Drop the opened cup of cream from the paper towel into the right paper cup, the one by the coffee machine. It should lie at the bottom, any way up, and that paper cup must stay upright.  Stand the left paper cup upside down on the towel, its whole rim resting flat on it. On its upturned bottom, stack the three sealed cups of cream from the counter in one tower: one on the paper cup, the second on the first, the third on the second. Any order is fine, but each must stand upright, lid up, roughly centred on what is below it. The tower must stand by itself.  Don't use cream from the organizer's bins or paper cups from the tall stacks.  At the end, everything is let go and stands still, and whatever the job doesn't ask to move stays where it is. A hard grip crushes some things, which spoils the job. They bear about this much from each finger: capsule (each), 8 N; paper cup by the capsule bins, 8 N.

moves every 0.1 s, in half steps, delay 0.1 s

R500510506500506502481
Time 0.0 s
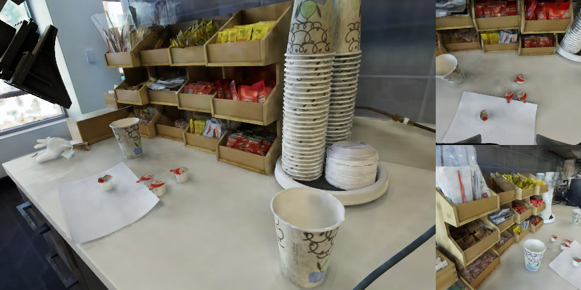C524 R427522357549568554574501433073

R499518512498510506481
R499542522497524512491
R498566532493536516509
R500590540489546519500
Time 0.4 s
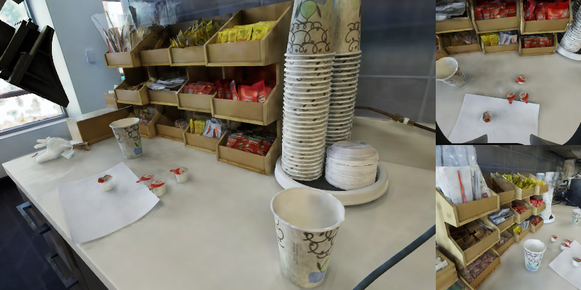C524 R425522359551567553570504428056

R504612544485554521500
R506620544483558517500
R506616540485562511500
R502610538488564503500
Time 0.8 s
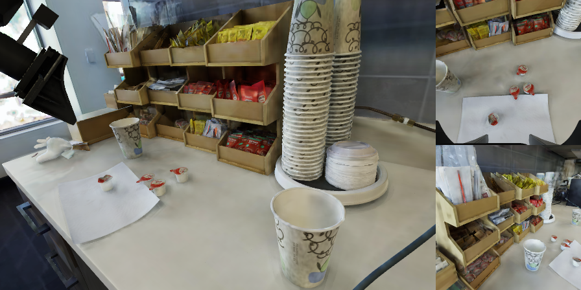C524 R423536367555574538552505415054

R500606536492564496500
R496606534493562488500
R494606534495562482500
R501580520495546484500
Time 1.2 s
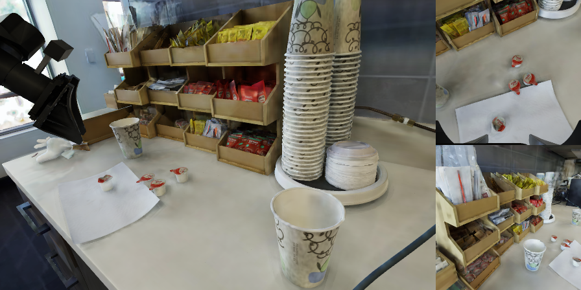C524 R420548374565573522529503404054

R503574516499542480500
R503566512501538478500
R499570512499534476500
R493572514495526480500
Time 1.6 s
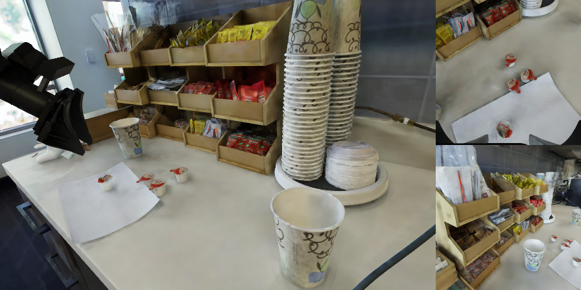C524 R418554377574566513513504401054

R494568508495522482500
R500558504495520482500
R502552500493516484500
R500550500491514486500
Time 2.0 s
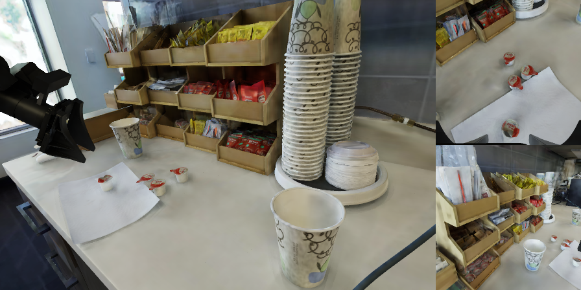C524 R416559380579560508505506400054

R500552496490510491500
R498554494488508491500
R498554490486506493500
R498550492486506493500
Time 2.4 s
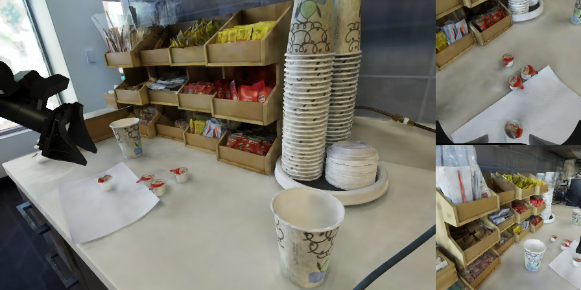C524 R416561381582557506502507400054

R500546492486504495500
R500542490486502497500
R499540488486502497500
R499538488486502499500
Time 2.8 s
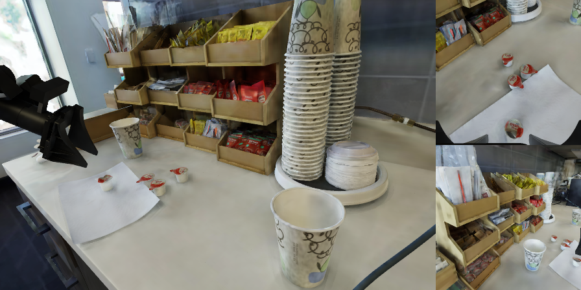C524 R416562381582556505501507400054

R499538488486502499500
R500534490488500499500
R498522492490500498500
R500508498
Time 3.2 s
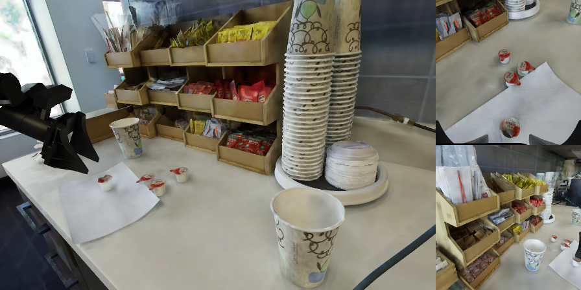C524 R416567379583556501500501400054

hold
R500496500
R500494500
R500496502
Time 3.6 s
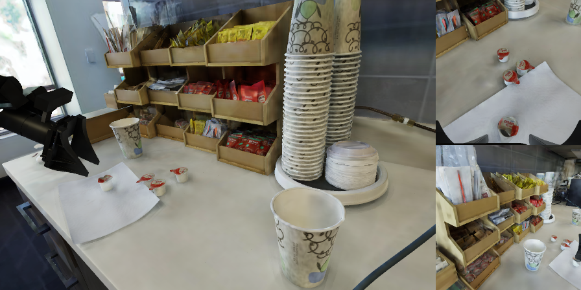C524 R416567380583556501500500400054

R500496502
R500496502
R500496502
R500496502
R500496502
R500496500
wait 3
R512518499499500512500
R526536499499502522500
R530548501499500530500
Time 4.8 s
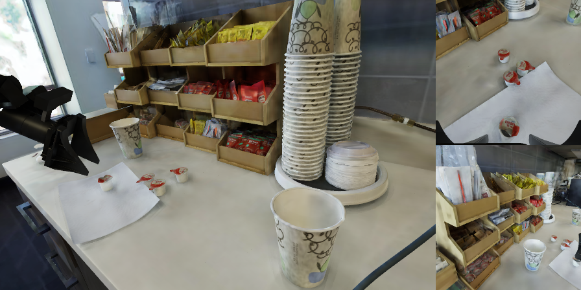C524 R416568379582557500500500400054

R532556504502498534500
R521548513503494530500
R511542519505492526500
R503534520505490520500
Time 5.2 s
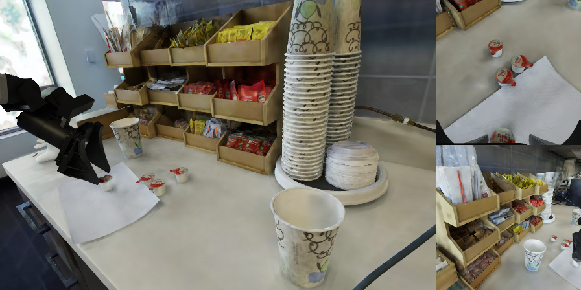C524 R422574378574567497497499400054

R501526518507492516500
R501518514507494512500
R500516510504496510500
R500514508502496508500
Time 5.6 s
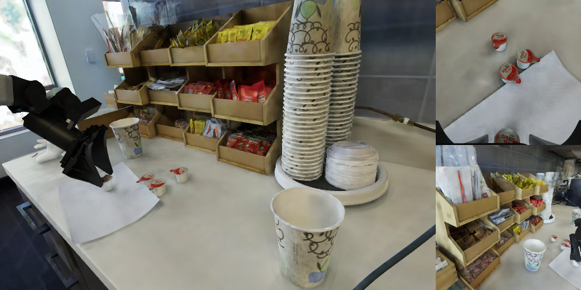C524 R422575379571570499499500400054

R500514508502496506500
R502512506502496506500
R502510506502498504500
R500510502500498504477
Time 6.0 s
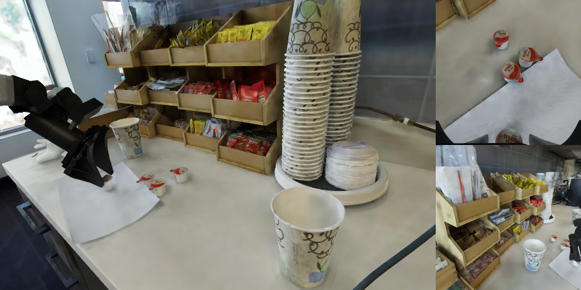C524 R423576380570571501500501400054

R498510500500498502477
R498508498498498502488
R498506496
R498506494
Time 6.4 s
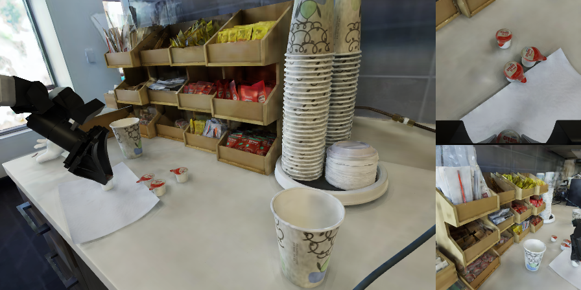C524 R423576381570572502501502400032

R498506496
R498486496504502498500
R498466496510502498500
R520432497518502495500
R540398498528502495500
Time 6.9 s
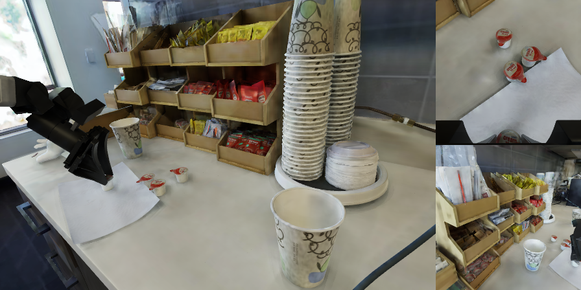C524 R423577380569572502501502400032

R566392495526500495500
R582392498526500495500
R588400504522496495500
R560420507518494495500
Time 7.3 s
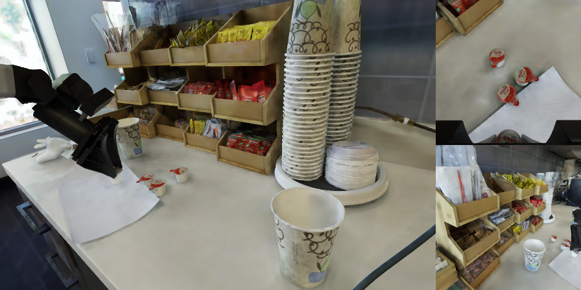C524 R435568377568573504497509400032

R558430503514492495500
R562438497510490496500
R576436492510490496500
R566442497510494494500
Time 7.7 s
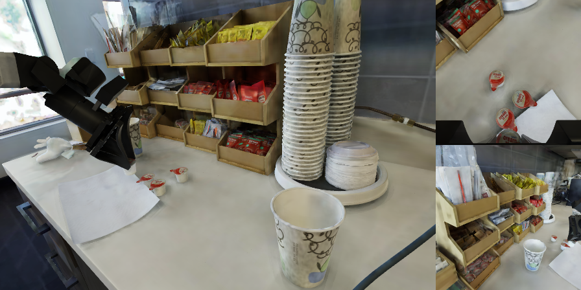C524 R445563374567573508499512401032

R566450493508494494500
R564458491504492494500
R573456486504490494500
R562456489504492492500
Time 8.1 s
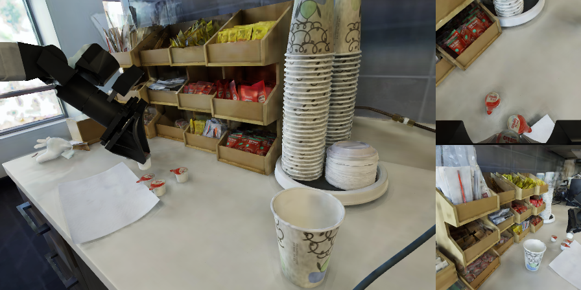C524 R455560371567573510500513401032

R565452483505494490500
R563452481503492490500
R575450476503490490500
R563454481503494490500
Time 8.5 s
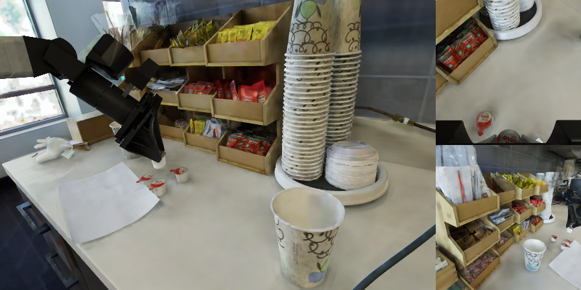C524 R465557366568572511502514401032

R563454475503494490500
R559454473501492488500
R568450467501490488500
R557454473503492488500
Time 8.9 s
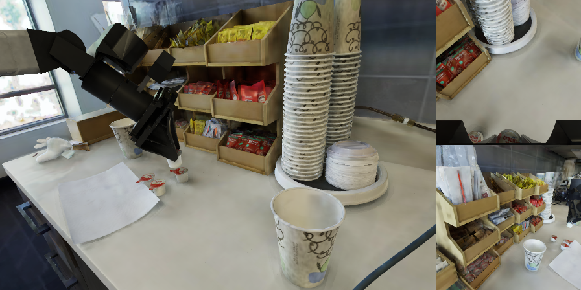C524 R474554360569571512504513401032

R558454467501494486500
R558454465501492486500
R566450461501492484500
R557452469501494486500
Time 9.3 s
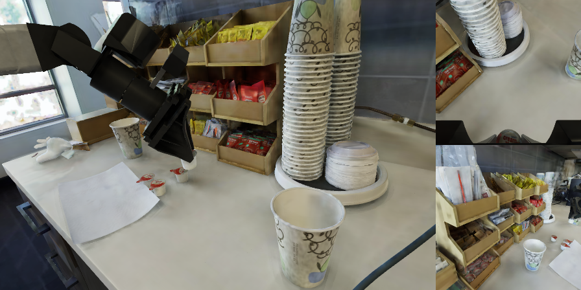C524 R483552352571569513506513401032

R554452461499494486500
R554452459497492484500
R560452451497492484500
R550456459497494486500
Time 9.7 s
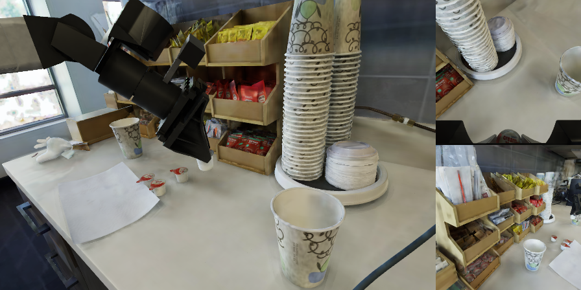C524 R491549344573567514508511401032

R550456455497494484500
R548456454497492484500
R553452445495492482500
R546454456497494484500
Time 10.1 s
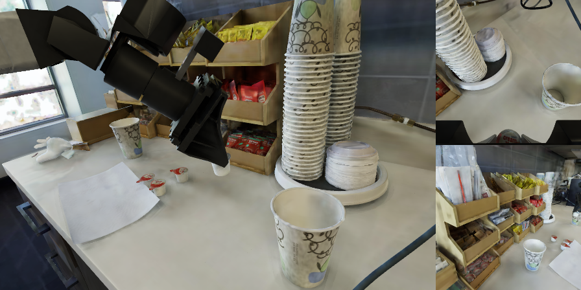C524 R498547335575564514510509401032

R546454452495496482500
R544454452495494482500
R545454448493494482500
R542456452495496484500
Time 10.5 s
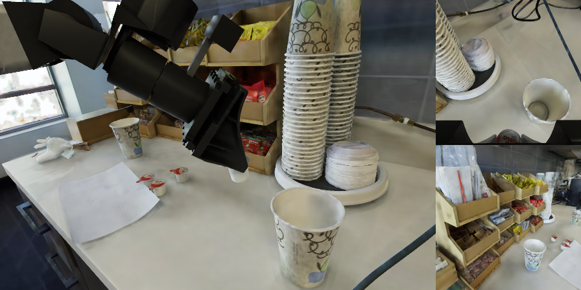C524 R504544326578561513512506401032

R536458456495496484500
R528462469495494486500
R525466475495494488500
R523466479495496488500
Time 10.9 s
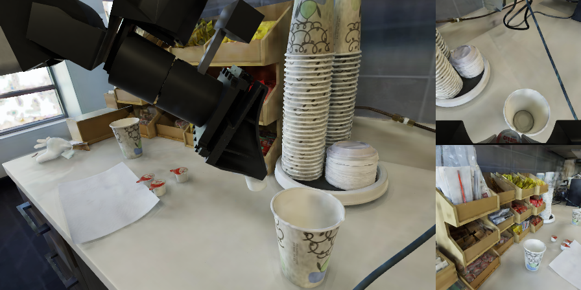C524 R508543319580559513513503401032

R521466481497498488500
R517466483497498488500
R515466489500498490500
R515468489498500490500
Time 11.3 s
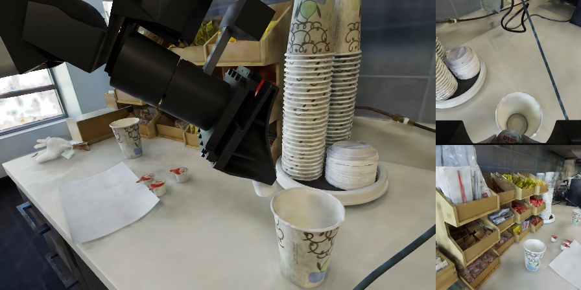C524 R510543316580559513515502401032

R515470487498500490500
R515474485498500492500
R515474485498500492500
R513474489500500492500
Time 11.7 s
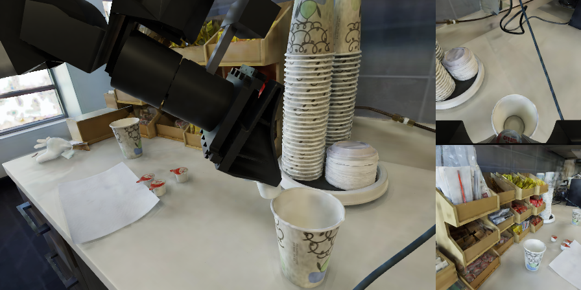C524 R511543314580558512515500401032

R508474496500500492500
R506472500500500492500
R506472502500500492500
R506472502500500492500
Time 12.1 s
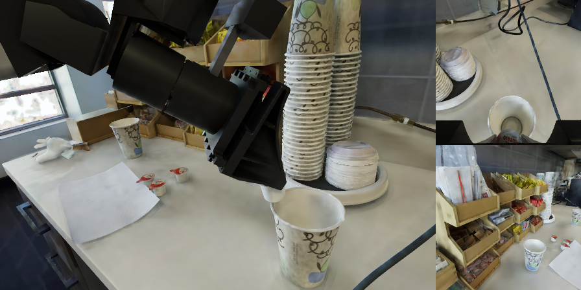C524 R512543313581558513515500401032

R506472502500500492500
R504476502500502494500
R502488500
hold
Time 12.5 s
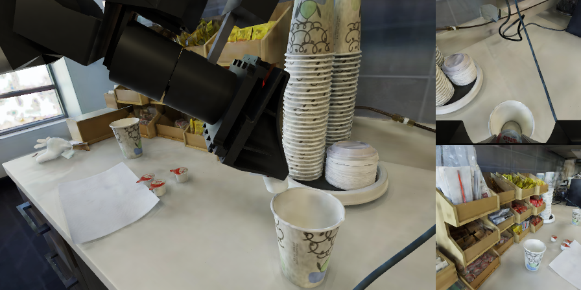C524 R513539313583555513515500401032

R498504498
R498504498
R498504498
R500504498
R500504498
R500504498
R500504498
R500504496
R500504498
hold
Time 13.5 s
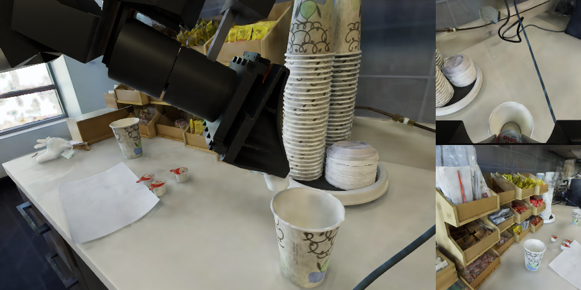C524 R513539313583555512515500401032

hold
hold
hold
hold
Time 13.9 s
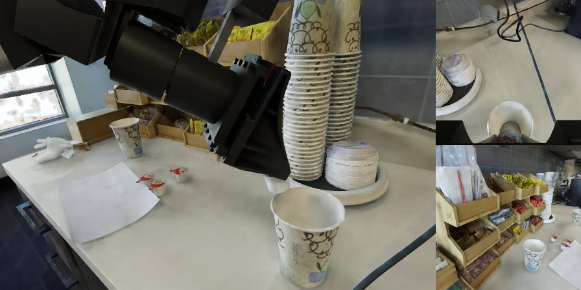C524 R513539313583555512515499401032

R518520501
R540542502
R540544504
R544550504
R544540504
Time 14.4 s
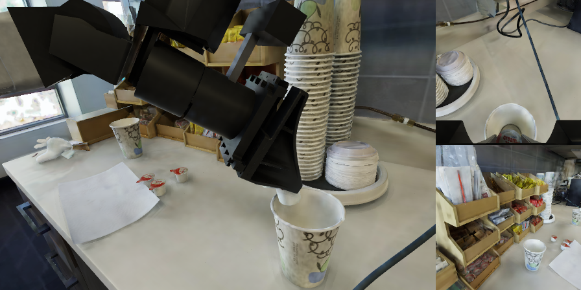C524 R517548313580559511515499401032

R542518504502498490500
R538506504503498488500
R526494501503498490500
R520488501503498490500
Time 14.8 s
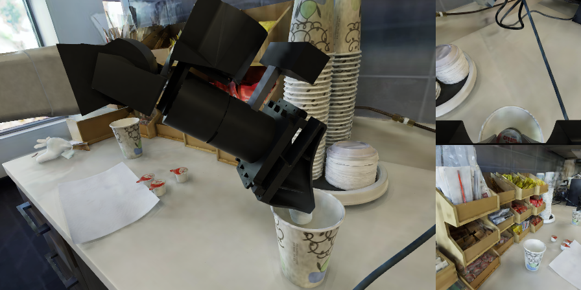C524 R521553314580558512515499401032

R514488501502498492500
R512488499502498492500
R512490499502498494518
R510490500502498494518
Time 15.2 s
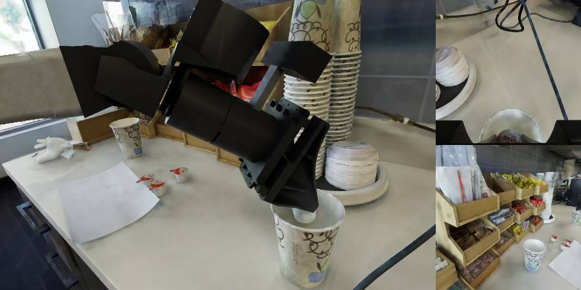C524 R522552314581557512515499401039

R508492500502498494511
R506496500
hold
R498504500
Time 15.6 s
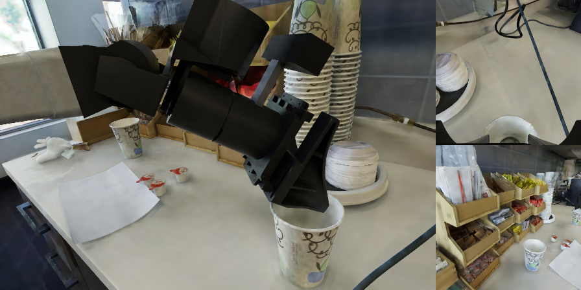C524 R524551314583554512514499401051

R494508502
R492490502500498500500
R492470500502498496500
R483430521503494488500
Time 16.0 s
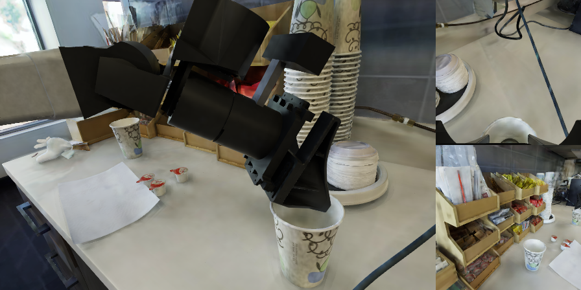C524 R524551314583554512514500401051

R474394539503492478500
R463386566505486476500
R454382582505482474500
R449392601505480476500
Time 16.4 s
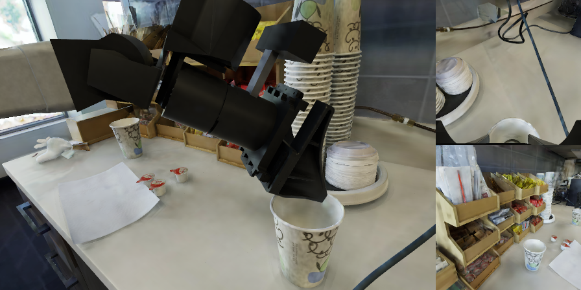C524 R522545318585550515517500402051

R458418580503484482500
R458438574503484486523
R453452570503484488523
R444452579503482488513
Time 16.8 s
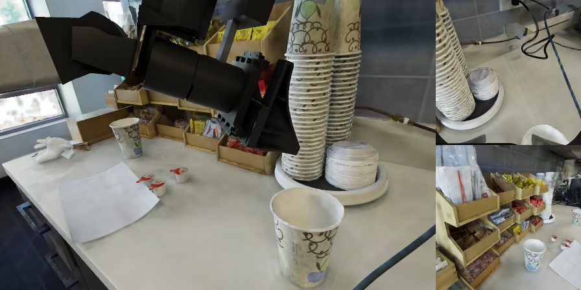C524 R517540331586545523526500403076

R451444567503486488500
R450432575505484484500
R446432575505484484500
R438438577505482484500
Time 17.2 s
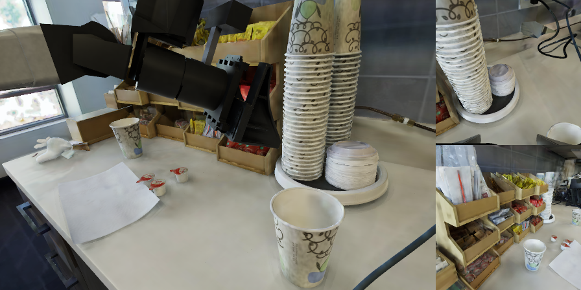C524 R511539341585544530533500406074

R447442563505486486500
R443444563505484486500
R441446563505484486500
R431450569505482488500
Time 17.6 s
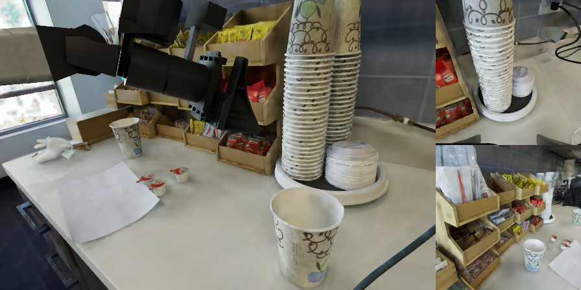C524 R505538351583542537541500409074

R441448561505484488500
R439448559507484488500
R435450557507484486500
R425454564507482488500
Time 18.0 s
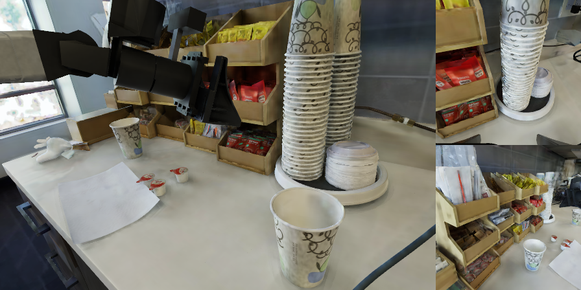C524 R497538361581540544548500412074

R435452555507484488500
R433450555507484488500
R430454552507484488500
R421458556507482488500
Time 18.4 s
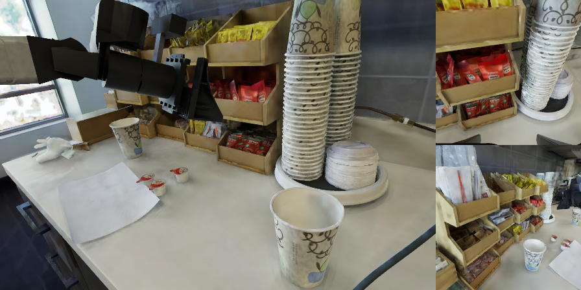C524 R489538370577538551555500417074

R432458547507484490500
R430458548507484490500
R428458544509484488500
R414464548509482490500
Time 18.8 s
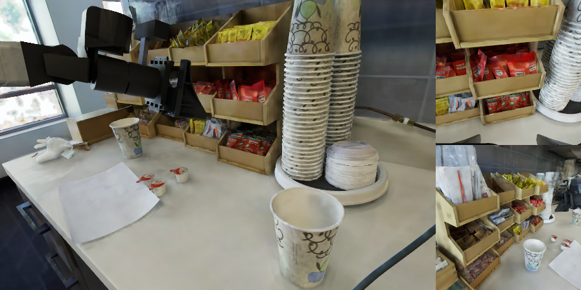C524 R480538378573536558562500421074

R426462542509484490500
R426460544509484490500
R426462540509484490500
R414468542509482490500
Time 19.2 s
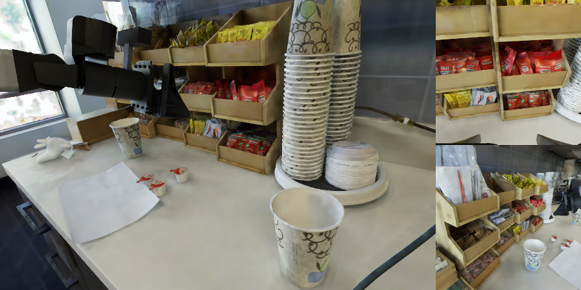C524 R470539386569534564568500427074

R426466534510484492500
R425466532510484492500
R423466530511484489500
R412472534512482491500
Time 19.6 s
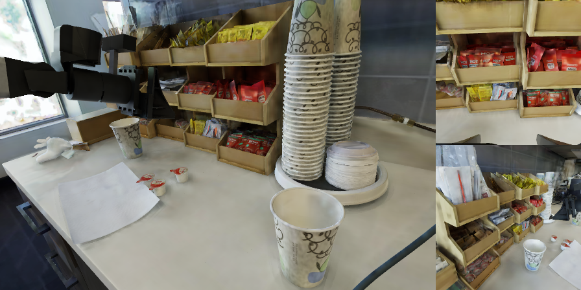C524 R460541391563533570574500433074

R421468532510484492500
R423468530510484492500
R421470524512484491500
R409478525512482491500
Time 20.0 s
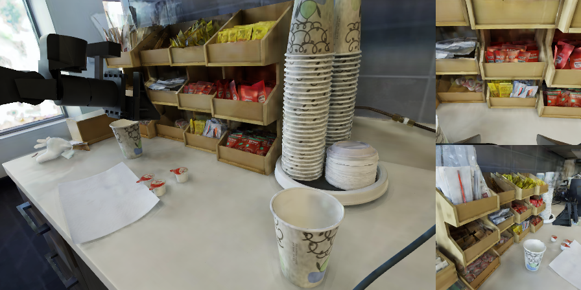C524 R448543397557531576580500440074

R423474522510484494500
R425472522512484493500
R425474520512484493500
R409482521512482493500
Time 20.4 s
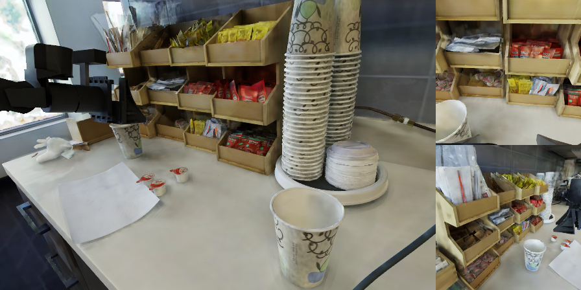C524 R438545401551529581585500447074

R421478520510484494500
R423478520512484493500
R427478518512484493500
R425482518512484495500
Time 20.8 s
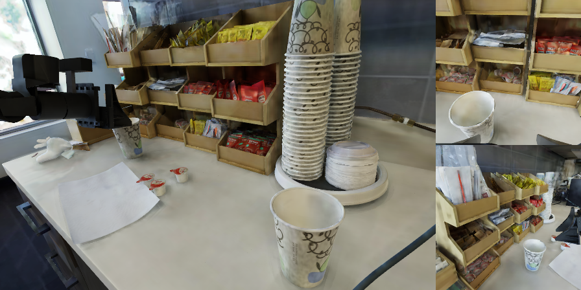C524 R426548406543528586590500456074

R429480518510484496500
R447478521512488495500
R463478522510492496500
R471482523510494496500
